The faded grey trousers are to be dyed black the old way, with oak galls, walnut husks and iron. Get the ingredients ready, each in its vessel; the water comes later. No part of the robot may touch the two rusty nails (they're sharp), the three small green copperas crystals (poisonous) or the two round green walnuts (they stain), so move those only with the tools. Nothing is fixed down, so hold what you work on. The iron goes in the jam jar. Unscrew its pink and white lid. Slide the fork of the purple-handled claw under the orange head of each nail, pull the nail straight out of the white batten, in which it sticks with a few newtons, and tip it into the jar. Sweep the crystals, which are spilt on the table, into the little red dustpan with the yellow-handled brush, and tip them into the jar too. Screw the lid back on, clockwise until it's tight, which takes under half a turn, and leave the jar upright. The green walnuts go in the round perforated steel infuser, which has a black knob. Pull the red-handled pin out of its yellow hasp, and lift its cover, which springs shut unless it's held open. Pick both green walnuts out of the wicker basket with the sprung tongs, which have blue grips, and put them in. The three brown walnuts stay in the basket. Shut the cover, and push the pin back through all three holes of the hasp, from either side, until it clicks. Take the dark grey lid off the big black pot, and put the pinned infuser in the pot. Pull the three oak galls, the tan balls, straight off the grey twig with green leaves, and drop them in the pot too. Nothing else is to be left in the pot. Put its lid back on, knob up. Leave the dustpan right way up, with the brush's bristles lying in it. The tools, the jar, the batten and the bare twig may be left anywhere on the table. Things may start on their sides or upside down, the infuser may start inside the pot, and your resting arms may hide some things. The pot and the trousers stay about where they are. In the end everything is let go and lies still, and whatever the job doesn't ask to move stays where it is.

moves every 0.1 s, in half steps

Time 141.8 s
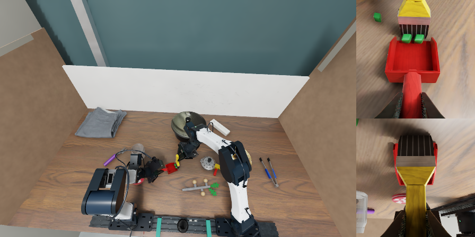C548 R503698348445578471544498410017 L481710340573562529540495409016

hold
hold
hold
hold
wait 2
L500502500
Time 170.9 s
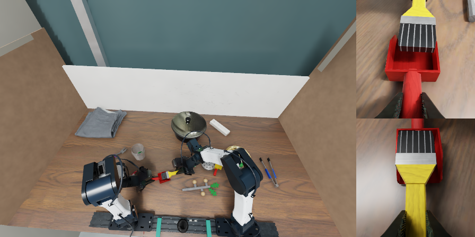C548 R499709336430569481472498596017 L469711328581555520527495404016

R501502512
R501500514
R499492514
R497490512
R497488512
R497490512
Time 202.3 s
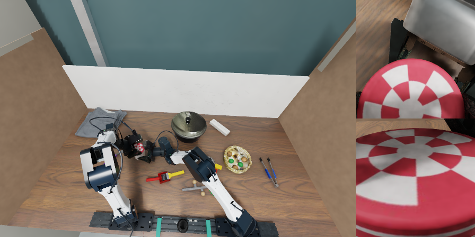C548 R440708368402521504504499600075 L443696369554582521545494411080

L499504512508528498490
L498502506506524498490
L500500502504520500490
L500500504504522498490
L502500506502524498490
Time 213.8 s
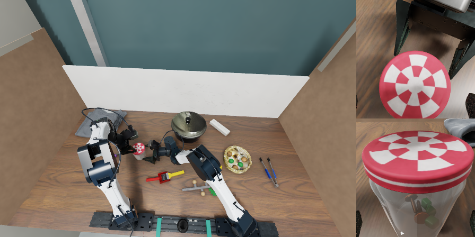C548 R449704368402520505505498600090 L439686368557582511532491406091

R568458489 L518484505504500496500
R571474486 L524488505
R574460496500508496500 L547484514502492494500
R572444498498518490500 L571476524504486492500
R568434501499522488500 L581472524501480488500
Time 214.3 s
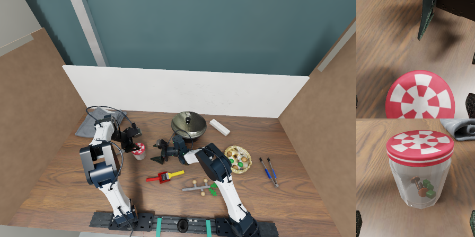C548 R463699366403524509509501600090 L446683372556581517534496406091

R570432504501526490494 L579474522495476488500
R576442502499526488494 L573480520494474490500
R580454496495526486500 L571486522492474494500
R586462496495526486495 L571486522492472494500
R590470493495528486495 L569486525494470496500
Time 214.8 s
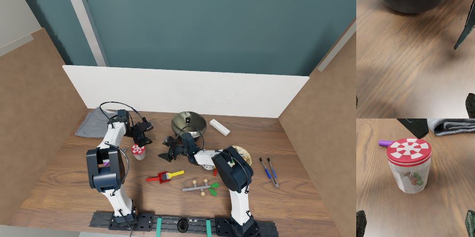C548 R478688364408533522524502597082 L461678379556578527545498411091

R592480491493528484500 L567488523494468496500
R592494489493528484495 L563482527494468496500
R590500489495526484495 L560478531496470496500
R590506489493526484500 L558472535500470498500
R570506490495520488500 L540472532502474498500
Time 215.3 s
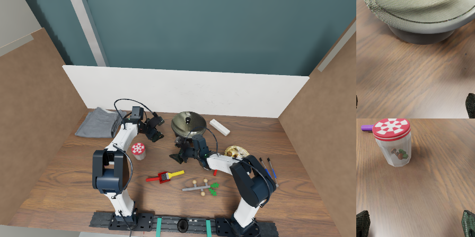C548 R496687361417544535541504591077 L476674386554576535557497418091

R572504490495520488495 L544478536502474498495
R579508486493522484495 L552482543502472498495
R591510483493526482500 L569486549500472498500
R566504491497520488500 L546496538498476500500
R568506489495518488495 L542502540496474500500
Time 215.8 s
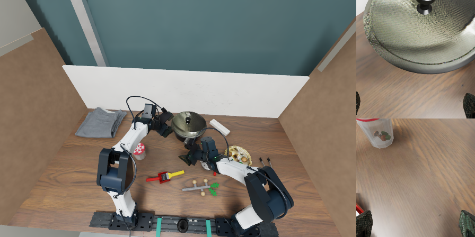C548 R510687359427553543553503585071 L488670391552574543566497425087

R577512484491520486495 L546498546500472500500
R591512479491524484500 L565488553504472498500
R563504487498518490500 L546494538502478500500
R563508487497518488495 L542496540500476500500
R573514482491520486495 L548492548502474500500
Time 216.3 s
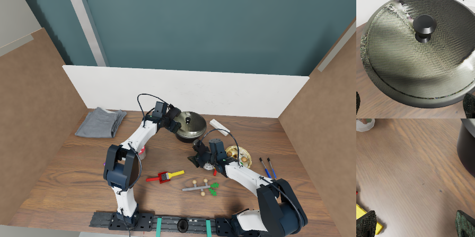C548 R524688356438561549563503577065 L499667397549572550574496433087

R591514477489524483500 L565488553504472500500
R563508487495518488500 L546496540504478500500
R563508487497516488500 L542496540504476500500
R571514480491518486500 L544496544504474500500
R579514478491520484500 L552494545504474502500
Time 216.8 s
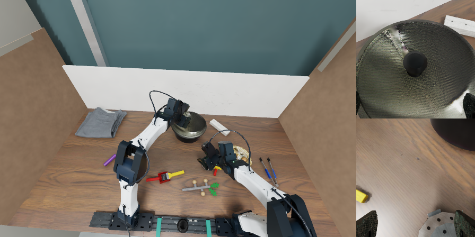C548 R539688353450569553573501568064 L512663403545569557581495441086

R561510485495516488500 L546502536502478502500
R551508487496514490500 L521506525500484502500
R545510486494512492500 L501508518500488504500
R541506488494510494500 L495506512500492504500
R536504492496508496500 L497506510500496504500
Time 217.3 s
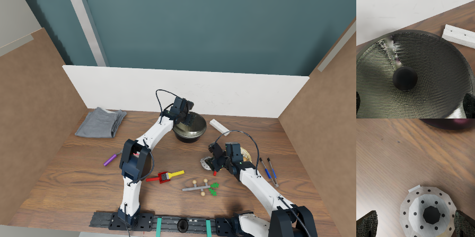C548 R549688351459573555579498561064 L517662405543568559583494445087

R528502495496508496500 L497506510
R524498495498506498500 L499504510502498504500
R522494497500506498500 L499502510
R522492499500506498500 L499502510502500502500
R520494499 L498502508
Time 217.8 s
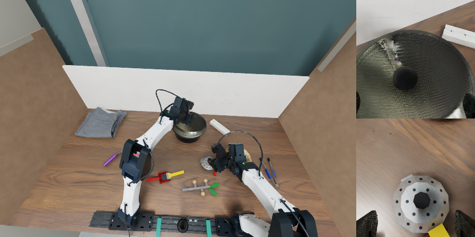C548 R553689349462575554581498559064 L517661405543568559583494445087

R516494501 L498504506
R510490503 L500506504
R504490504 L500506502
R502490504
R502490504
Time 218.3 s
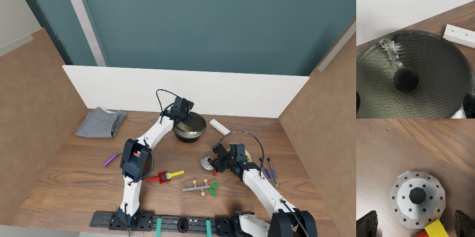C548 R554689349463576554581498558064 L517662406543569559584495445086

R502490504
R502490504
R500492502
R500496502
hold
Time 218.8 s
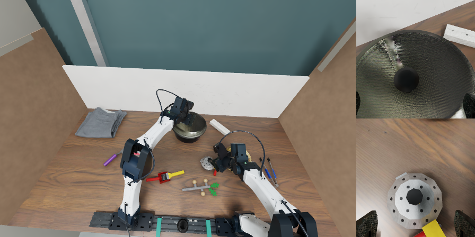C548 R555688350464575555582497557064 L517662406543569559584495445086

hold
hold
hold
hold
hold
R488528507496502500500 L499522516
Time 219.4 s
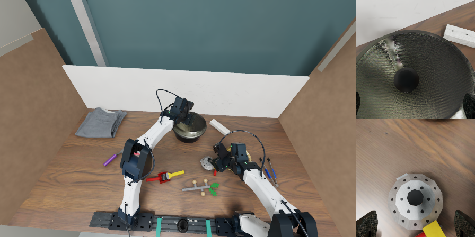C548 R555688350463575555582498558064 L517662406543568559584495445086

R477552513494500500500 L496544532
R475574515492502500500 L502568538
R480586501488502501500 L502578534
R492574490486504499500 L499556524
R493562488488504499500 L503538520
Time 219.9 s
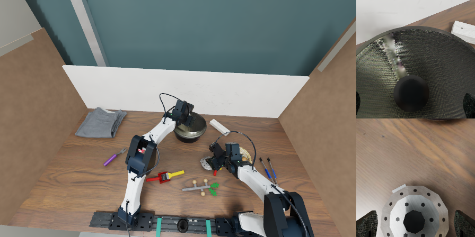C548 R551695355461573556581498559064 L518673412542569559584496445086

R492554492490504499500 L505530518
R493552488490504499500 L505526516
R495552486490504497500 L507524514
R495548486490504497500 L509516514
R495546488490504497500 L511512513
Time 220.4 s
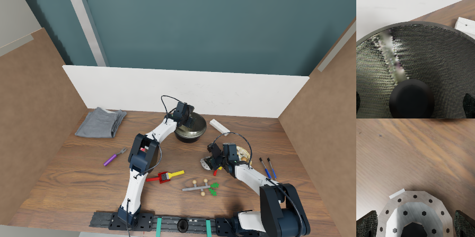C548 R549699357461573556581498559064 L519678414542569559584496445086

R495546486490504499500 L511510511
R501536486492504496500 L510506507
R505528484494504496500 L508502506
R507522484496504496500 L506498506
R507522484496504496500 L506498504
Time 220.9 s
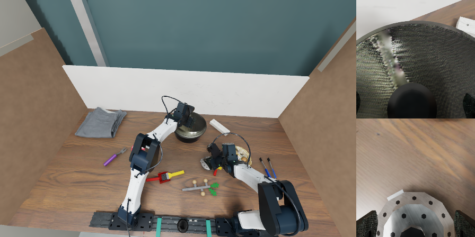C548 R549701358461574556581498559064 L520679415542569559584496445086

R505520484496502496500 L506498504
R505520484 L504500502
R503520484
R503520484
R503520484
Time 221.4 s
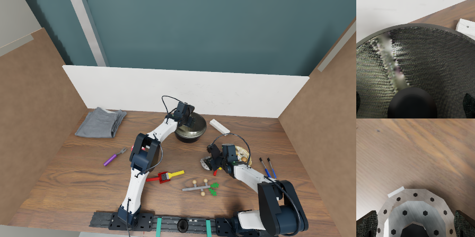C548 R550702357462574555581498558064 L520679416542569559584496445086

R503514488
R502506496
hold
hold
hold
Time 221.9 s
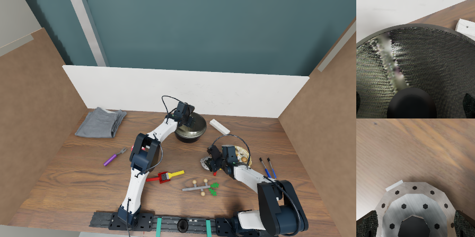C548 R550704356463575555582498558064 L520679416542569559584496445086

hold
R498500498500500500460 L502502500502500500460
R498500498500500500460 L500500500502500500460
R498498500500500500467 L500502500500500500460
R498498500500500502485 L498506498498500502473
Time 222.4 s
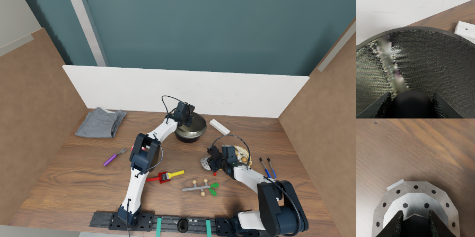C548 R550704356464575555582497558021 L520678416543568560583496445034

R500498500500500502489 L498506496498500500486
R500498500500500502489 L498504498500500500487
R500498500500500502489 L498506498498500500487
L500506496498500502487
R490450504504492502490 L494456494502500500490
R479402511510486503490 L488406493504500498490
R457390518512470505490 L464392500504500498490
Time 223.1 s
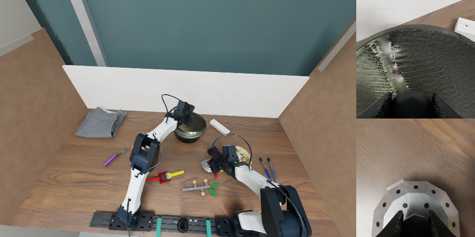C548 R550701352463579549581501559021 L519677415541571557584495445034

R436384537520454509490 L444386509506500498490
R444410535520460509490 L453392516512500493490
R447434523516460509490 L439394519518500493490
R449452515510460505490 L423406514520500495490
R443452515508456506490 L412410506518502495490
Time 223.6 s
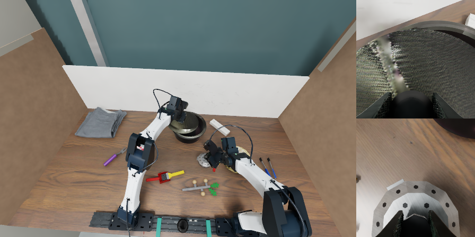C548 R542690354451576543566500575021 L507673417540573555585493447034

R453454520512466505490 L436416499518504495490
R453454520514466507490 L440424497518504495490
R451458518510462507490 L438430495516506495490
R443458517508458508490 L427432492514508497490
R453460518510466507490 L440430497514506497490
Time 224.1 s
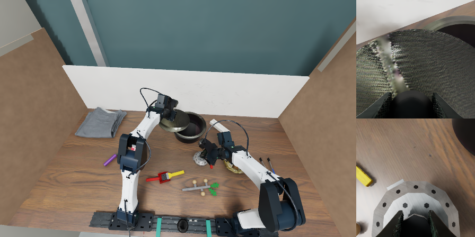C548 R535687355444576533551500586021 L492671418540572556585493448034

R453462516512466507490 L436428497514504497490
R451464516510464507490 L436430493514506497490
R445468517510460507490 L428428494514508497490
R455468516510468509490 L442430493516506497490
R455468514510468509490 L442430495516506497490
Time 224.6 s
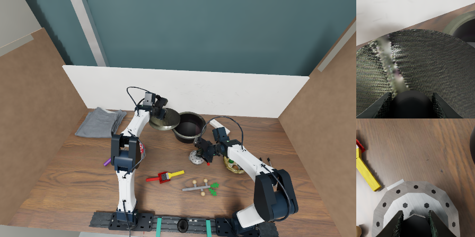C548 R529686356439576524535499594021 L478670419540573556586493449034

R451468512508464510490 L440430495516508497490
R443468515508460510490 L430428496516508497490
R453470514511468511490 L444426499516506499490
R453470514511466511490 L442422499518510497490
R449472513509462512490 L440416501520514495490
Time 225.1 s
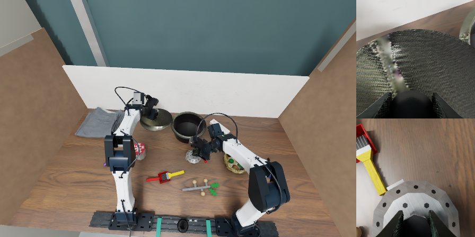C548 R522686356436576513519499598021 L464670418541573554585491449034

R443474515509460512490 L442418503520516495490
R443476513509460512490 L436450503518512497490
R444478511509460512490 L444488503516510499490
R443478513509460514490 L452520498510508498490
R453478512509468514490 L468526494504508498490
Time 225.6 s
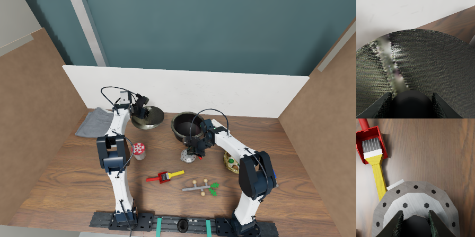C548 R515686357436576499497499600021 L450668419543570557584492446034

R452482510507468514490 L486540493502506498490
R450484507505466514490 L502552494504506500490
R444488509507462514490 L511570489502504500490
R454486506507470514490 L511550489
R454488506507470514490 L514546491
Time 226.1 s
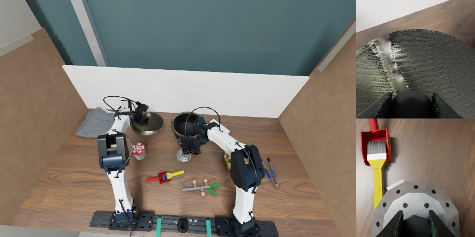C548 R508688357437577489480498598021 L449682418543570557584492446034

R452492504505468514490 L516550495
R444498505505462514490 L524568491
R454496502503470514490 L523552489
R458506500501472512490 L521556489
R460516500498472508490 L516558495
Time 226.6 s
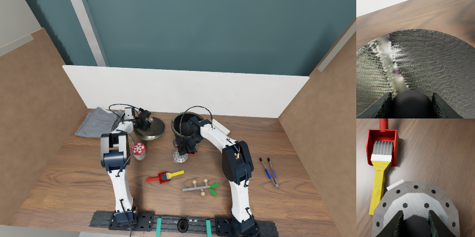C548 R503691357440577478463499593021 L451694417543569558583494445034

R458526498496472506490 L512566495
R464538498498474508490 L506570492
R474538501502480510490 L500560492
R480530505505486512490 L496540496
R484520505502492510490 L496522500
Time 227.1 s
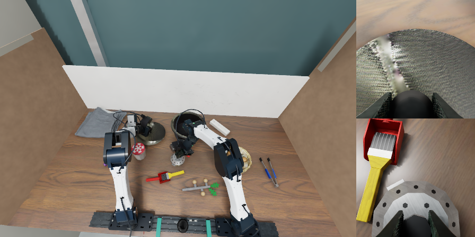C548 R499699357443577471452499588021 L452707416543570557583493445034

R486518499496498508490 L496516500
R490524493492498506490 L500522496
R490528491492498506490 L502526494
R490520491492498506490 L502526492
R490512491492498506490 L502520494
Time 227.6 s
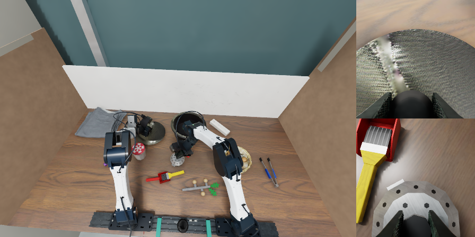C548 R499702357443577471452498588021 L452707417543568559583495445034

R490506493492498506490 L502514496498500500490
R490504493492498506490 L500510500
R488504493492498506490 L498506504500500500490
R488504495494498506490 L498504506
R488500497496498506490 L500504506
R490498499498498506490 L500504506
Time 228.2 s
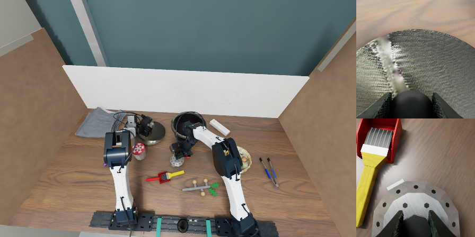C548 R498703356442576469452499588021 L452707417543568559583495445034

R492498500 L498504506
R494498500 L498504506
R496498502 L498504506
L500504504
hold
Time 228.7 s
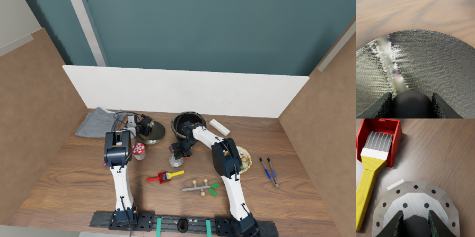C548 R497703356441574469451499587021 L452708418543568559583496445034

hold
hold
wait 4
R502500500500502500527 L500502498500500500537
R502500500500502500527 L500502498500500500537
R504502500500500498517 L500498498502500500522
